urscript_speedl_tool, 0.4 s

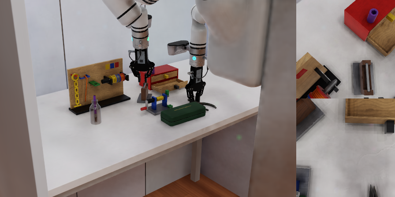R 178 562 1331, -1 100 0, 76 1 65, 24. L -20 474 1320, 3 97 25, 99 0 -13, 17. Camera 578, 0 39 92, 100 0 0

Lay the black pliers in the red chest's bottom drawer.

speedl(in_tool([-0.001, 0.001, 0.006, 0.00, 0.00, -0.01]), a=5) # right
rq_move(255) # right
speedl(in_tool([0.000, 0.000, 0.000, 0.00, 0.00, 0.00]), a=5) # left
rq_move(191) # left
